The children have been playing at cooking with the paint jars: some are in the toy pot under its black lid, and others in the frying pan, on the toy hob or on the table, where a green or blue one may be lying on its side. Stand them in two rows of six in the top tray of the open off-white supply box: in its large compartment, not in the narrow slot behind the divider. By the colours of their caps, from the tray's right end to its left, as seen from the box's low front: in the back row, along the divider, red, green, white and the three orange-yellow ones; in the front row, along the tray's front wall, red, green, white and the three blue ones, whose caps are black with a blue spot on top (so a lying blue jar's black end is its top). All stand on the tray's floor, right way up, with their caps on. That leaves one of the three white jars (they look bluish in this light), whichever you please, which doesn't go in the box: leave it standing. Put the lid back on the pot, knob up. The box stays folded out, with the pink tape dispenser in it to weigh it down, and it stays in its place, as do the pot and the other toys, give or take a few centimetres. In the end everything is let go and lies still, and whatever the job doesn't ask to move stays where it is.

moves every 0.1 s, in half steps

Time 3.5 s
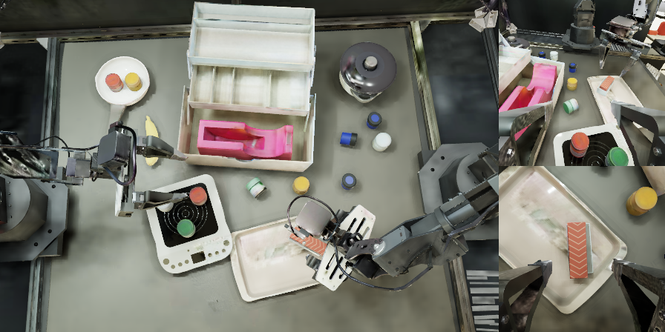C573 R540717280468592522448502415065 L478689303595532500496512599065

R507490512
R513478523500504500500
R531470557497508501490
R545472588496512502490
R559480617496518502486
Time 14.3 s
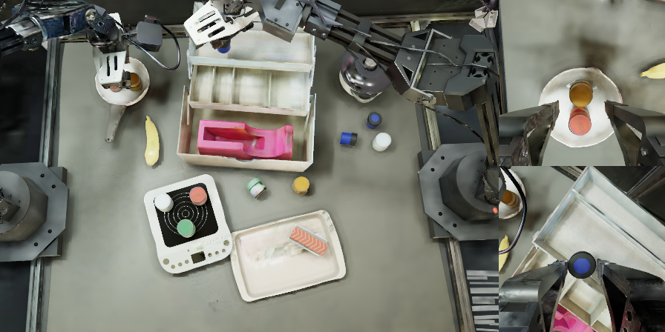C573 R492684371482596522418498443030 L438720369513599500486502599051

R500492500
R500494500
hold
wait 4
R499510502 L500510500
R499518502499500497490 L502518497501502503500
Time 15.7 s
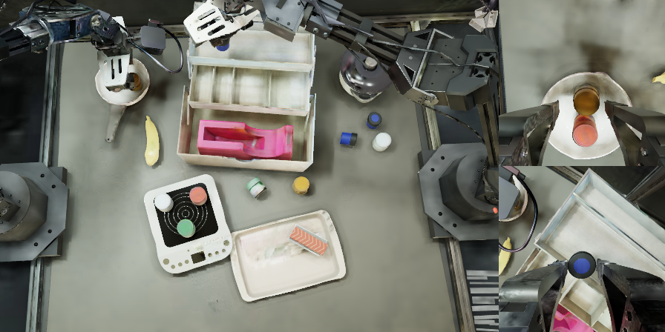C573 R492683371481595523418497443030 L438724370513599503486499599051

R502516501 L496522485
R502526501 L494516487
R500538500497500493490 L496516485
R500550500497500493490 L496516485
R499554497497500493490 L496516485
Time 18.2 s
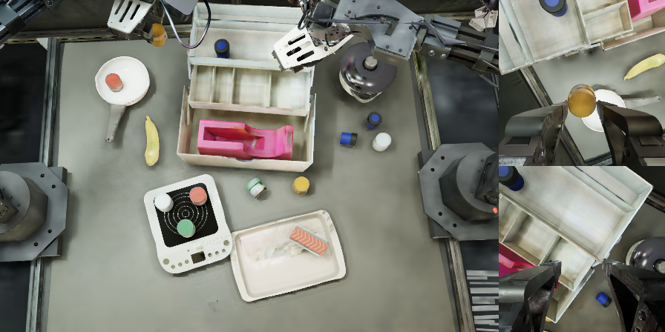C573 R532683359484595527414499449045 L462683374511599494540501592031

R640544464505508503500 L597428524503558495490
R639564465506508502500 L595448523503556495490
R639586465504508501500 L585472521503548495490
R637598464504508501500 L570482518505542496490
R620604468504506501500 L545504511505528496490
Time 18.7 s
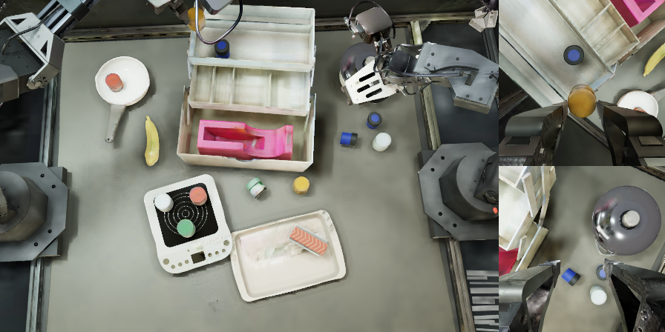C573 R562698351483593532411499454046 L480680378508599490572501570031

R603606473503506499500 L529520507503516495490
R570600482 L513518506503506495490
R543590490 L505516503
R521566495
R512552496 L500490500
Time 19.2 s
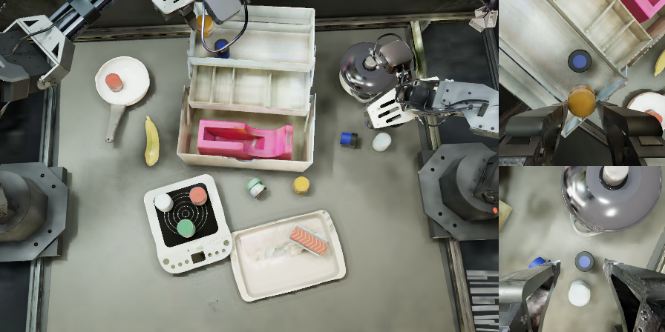C573 R573714348482592534410498456046 L482686379509599490575500566031

R508532498 L498484499
R507522497 L498482499
R508516498 L498480499
R508514498 L500476500
R508514496 L500478500
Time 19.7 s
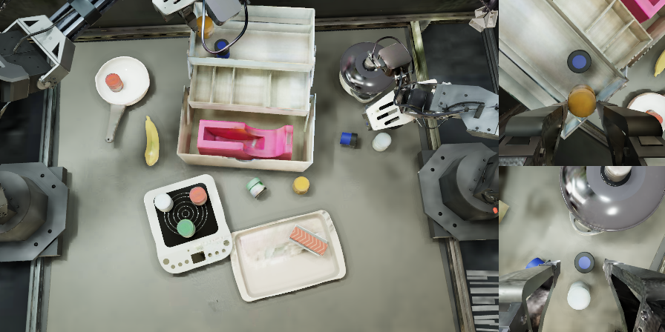C573 R573716348482592534410499456046 L482687379509599490575500566031

R508514496 L500480500
R507510497 L499482502
R504506498 L499488502
L499496502
L501496503
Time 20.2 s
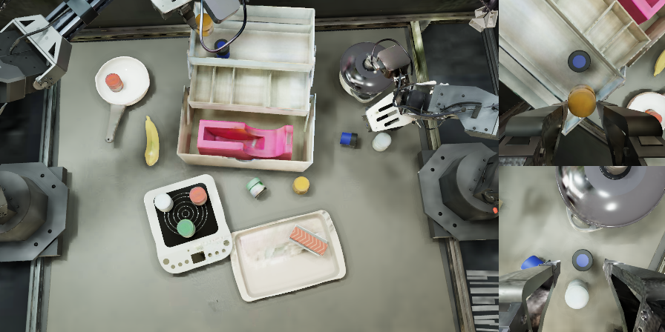C573 R574717348484593533410500456046 L482684379510599491575499566031

hold
hold
hold
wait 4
R500512500 L498510499
R500522500 L498518499
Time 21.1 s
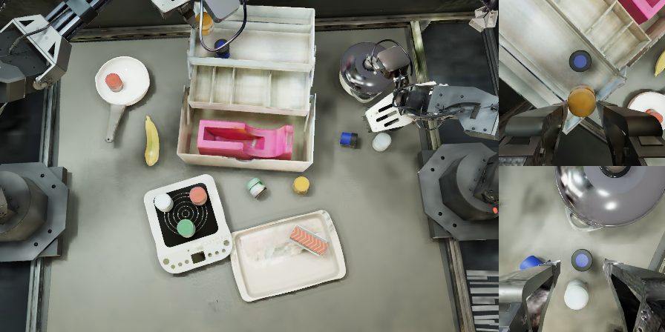C573 R574719348484593533410500456046 L483684379510599491575498566031

R498536499 L497518498
R500542500 L497512498
R497536501 L495508497
R498526499 L497506498
R497514501 L497506498
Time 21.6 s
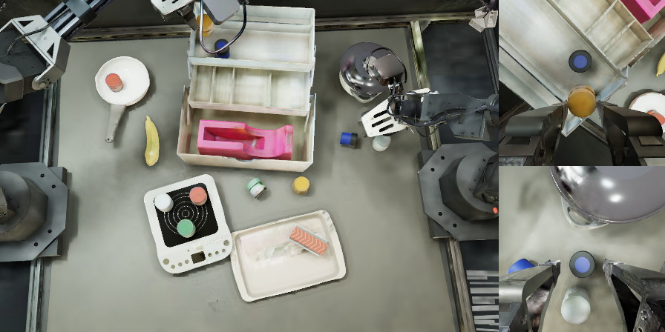C573 R574726348484593533410500457046 L483685379511599492575498566031

R500506500 L497506498
L497520498498500503490
L497532501
R500502500501500503473 L498540503497500505490
R500502500501500503473 L499544504497500505490
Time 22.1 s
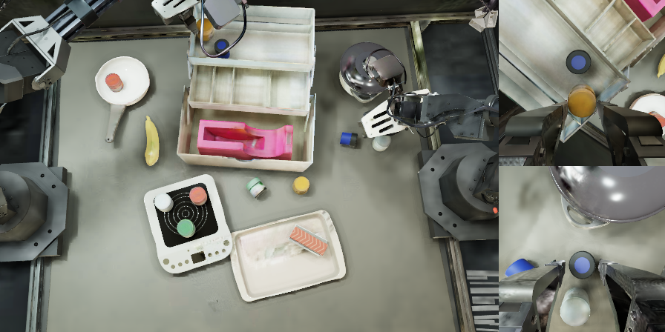C573 R574726348484593533410500456032 L482689379510599491575499566031

R500502500500500500484 L499542504497500505490
R501500498500500500491 L498544503497500505490
R499500497500500500491 L496534502497500505490
R501500498500500500491 L498526503
R493482503501500503490 L498524503497500505514
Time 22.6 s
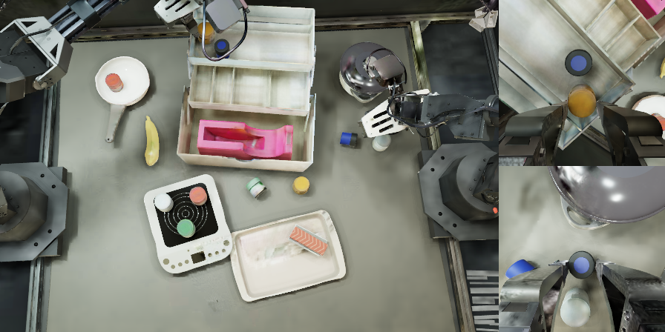C573 R574726348484593533410499457029 L482692379509599490575500566033

R487466506502500504490 L498522503497500505506
R486434507 L498520503
R484408509504498505490 L499516504
R482388505 L501494506500500500500
R478376504 L502470508502500497500
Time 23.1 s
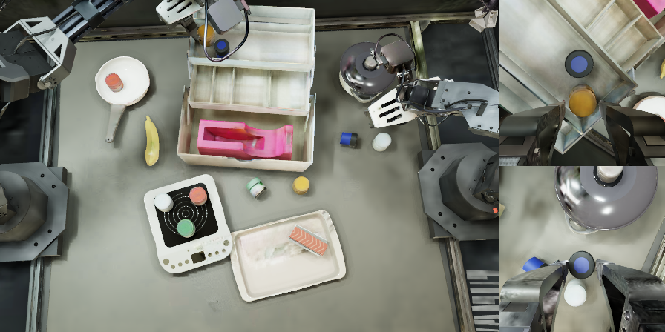C573 R574712349484593534410500457029 L483693379508599489576501566037

R450370510501496503490 L489444505502494494500
R425368515501492503490 L478430500500488493500
R392368524502488504490 L447436489497474486500
R371372527502486504490 L422444484495462479500
R358386532502486504490 L394478479491450474505
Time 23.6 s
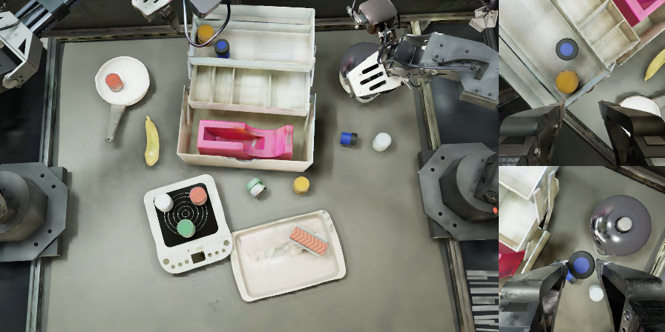C573 R556686353482593532412500453029 L473684378517598488565498576038

R352398533502484504490 L378508474487444472505
R352428533503484507490 L371540469486440471506
R352450533503484507490 L372562465486440471500
R351466532504486508490 L375584464486440471500
R351476532504486508490 L378594466486440471500
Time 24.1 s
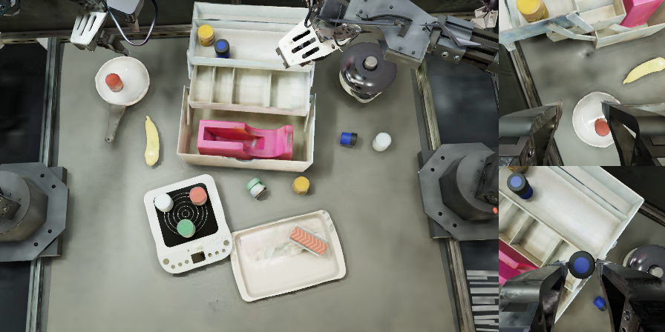C573 R526677361479593531416499445029 L444694372542590492526496597044

R350478530504484508490 L395600470486448474500
R352476531504484508490 L411602474488454478500
R352474531504484508490 L444594479490470486500
R353472529503486509490 L470584484492480490500
R372476522503486509490 L489566488493490496500
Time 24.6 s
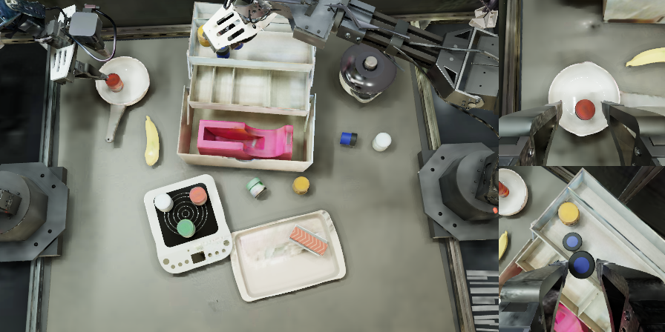C573 R496679370476592529422499438029 L429712369554584501501498600044

R392478517503488509490 L498552489492494497500
R428492507503492509490 L497532491494496498500
R454506500504494508490 L497520491493498500500
R473502497504494508490 L498514492494498501500
R480494494503494509490 L498512492
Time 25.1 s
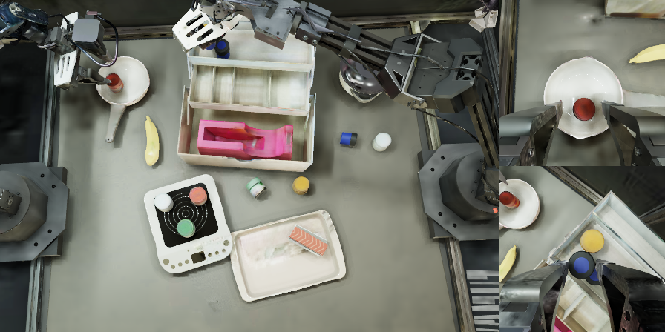C573 R484685373474592529424498435029 L429716369555584501500499600044

R487482491504496508490 L498512492
R491478492503496507490 L499512490494498498500
R497476491502498504490 L501510491
R497476491 L499506494
R496472492503496507490
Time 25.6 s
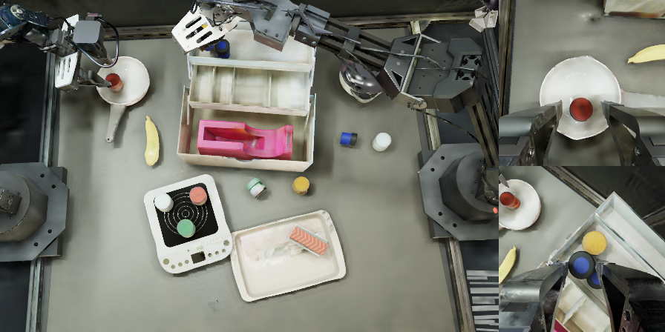C573 R484686373473592529424498435029 L429717368555584500500501600044

R494472491503496507490
R494470491503498507490
R496470492503498507490
R498472496
R500480500
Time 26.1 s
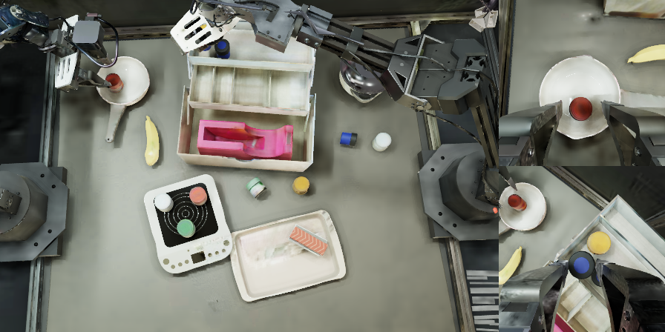C573 R483683371470591529425497434029 L429717368555583500499501600044

R501494503
hold
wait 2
R502508501498508499490
R501516498498514499490
R499516497500512500490 L502510501
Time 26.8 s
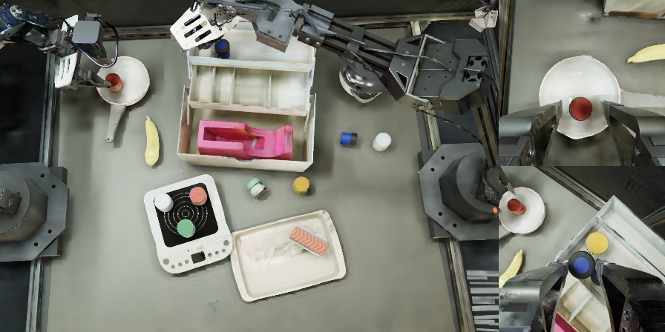C573 R483683372471591531422496437029 L429718368555583499499501600044

R498514496 L503522499
R497512493 L502536501
R498508496 L502544501
R499506497 L501536498
R499504497 L500526500
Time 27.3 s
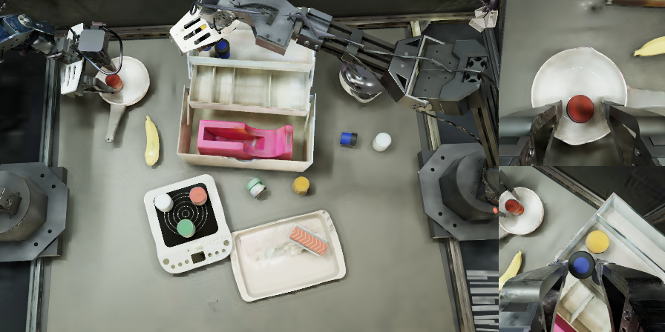C573 R483684371471591531421497438029 L429725368555583499500501600044

R497520498498500496490 L502514501
R498534499497500493490 L502506501
R499546502497500491490
R497552505495500489490
R498548506494500491490 L501502498501500503476
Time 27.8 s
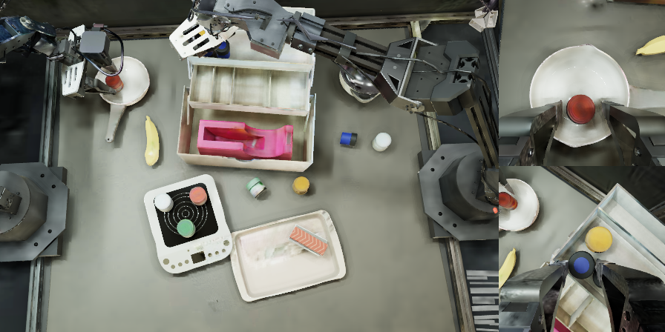C573 R483690371475592530421499438029 L429726368555583500499501600039

R498536506496500495490 L500502500501500503476
R498524506 L501502498500502500485
R498518506 L501500498500500500489
R500518507498500496514 L500500500500500500489
R500518507499500497506 L500502500500500500489
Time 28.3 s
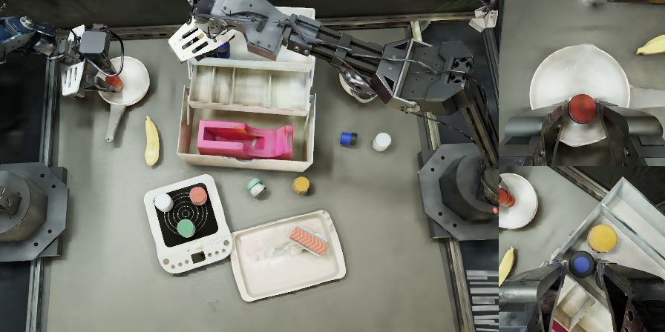C573 R483692371476593529421499438034 L429726368555583500499501600032

R502516508 L500482507503500499490
R500514507 L503466514506500499490
R498490506 L503434514
R496464507501500503500 L503408514
R506440494501504503500 L509386511506500499490
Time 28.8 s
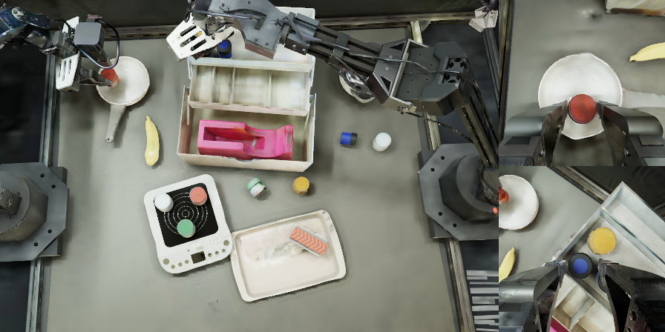C573 R482690371477593529421499438035 L429717368555584500498501600032

R516430484501506503500 L514374507504498501490
R540438455499514502500 L543368507503494499490
R558442428498520503500 L568368507504490498490
R578462398497524501507 L601372510505486496490
R589484382496526499507 L621374514505482496490
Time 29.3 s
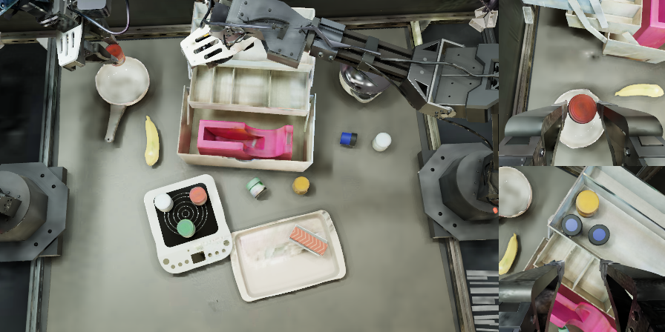C573 R494682359482594529413499451039 L441693368554584503488504599032

R597494380495526497509 L634394515508478496490
R602498380495526497506 L636410519509478494490
R602508383495528497506 L637440522509476494490
R604520384495530497500 L637462525509476494490
R602544383495528497500 L639476523509476494490
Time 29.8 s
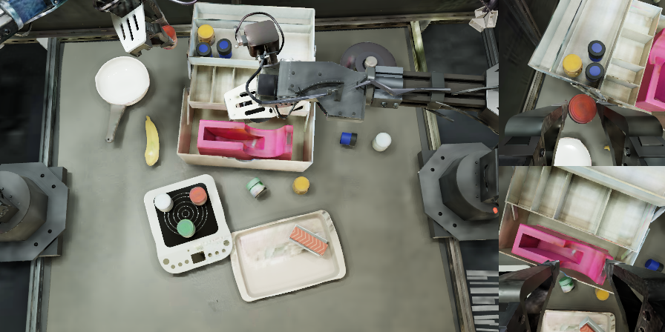C573 R515685333490596527404498473048 L470681371553584515468503595032

R603564386498528496500 L641478523509476494490
R595586395498524496500 L641474523509476494490
R585596405498522496500 L643470524510476492490
R565602435498516496500 L641464523510476492490
R546604456498510496500 L641460523510476492490
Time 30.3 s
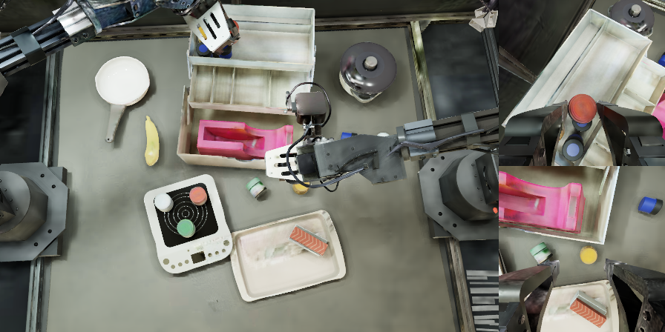C573 R531702312495597525400498491048 L499681374549583527449502586032

R528596480 L638460520510476492490
R519594493 L638460518510476492490
R513574499502500494500 L620462515510478492490
R512554501503500495500 L601464515508482491490
R513534502503500495500 L568478510508490491490
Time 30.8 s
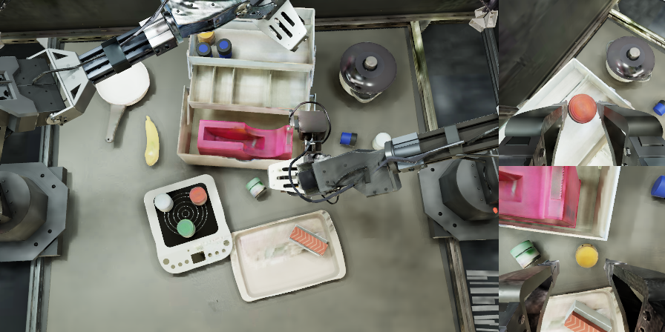C573 R532715310495597525400497492048 L525682377544582537435500576032

R514522500502500494500 L542494509507494493490
R514518500502500494500 L523496508507496493490
R514516500502500494500 L514494507506498492490
R514516500502500494500 L509480504506500492490
R514516500502500494500 L506478502504502493490
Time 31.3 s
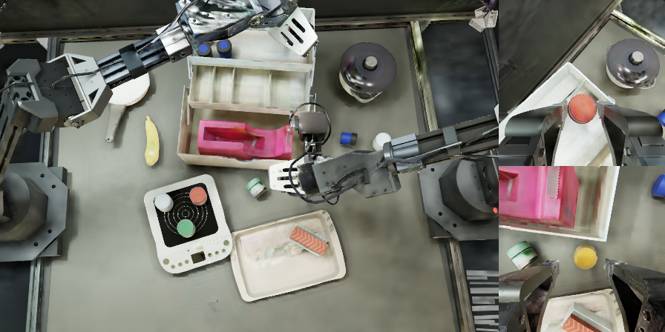C573 R533717311496597525400498492048 L528687378544581539434500575032

R510512499502498494500 L506472502504500493490
R507506500 L503470502504500493490
R504504501 L503470502506500494490
L503468502504500493490
L503470499503500495490
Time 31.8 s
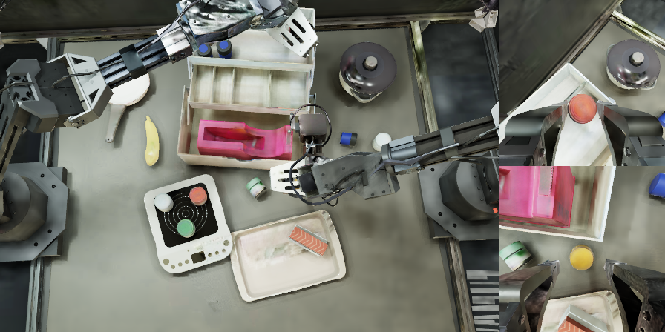C573 R534718311497597526400499492048 L528687378544580540434500575032

L503472499503500495490
L503472499
L503478499
L502486501
L502490501
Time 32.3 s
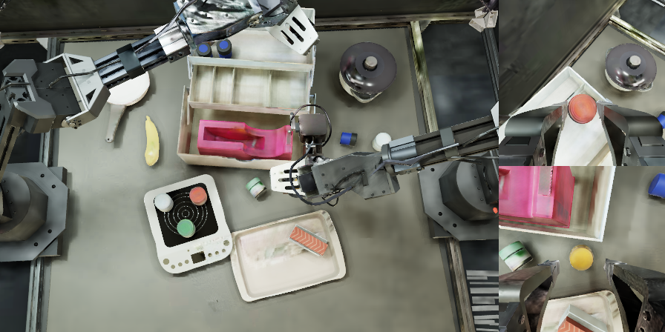C573 R534718311497597526400499492048 L529684378546579540434500575032

L501494503
L501496503
L501496503
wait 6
L502508501
L506518499499502502490
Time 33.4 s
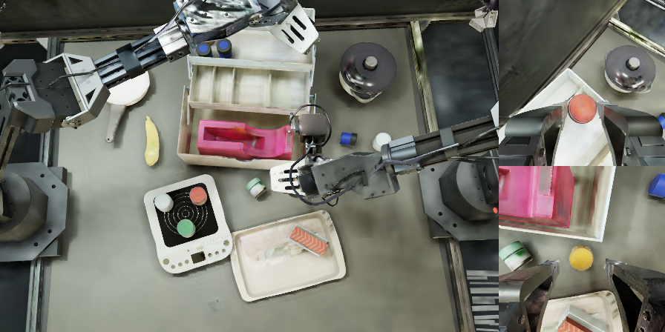C573 R534718311497597526400500492048 L529683378546579541434500575032

L506514499
L504516498
L501518498
L501518498
L501520498
L500520500
L502526501497500505490
L503536499496500507490
